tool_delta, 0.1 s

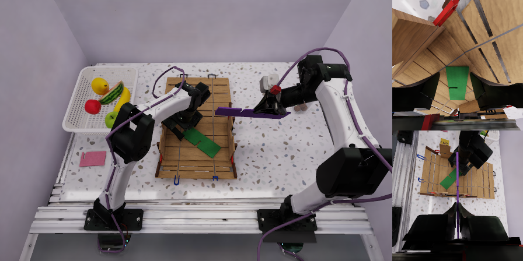R 198 604 425, -84 53 10, -2 -21 98, 5. L -43 819 468, -25 96 16, 62 3 78, 84. Camera 850, 0 87 50, 100 0 0

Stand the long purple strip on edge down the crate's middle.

R500500500500500500495 L499501508498500500499
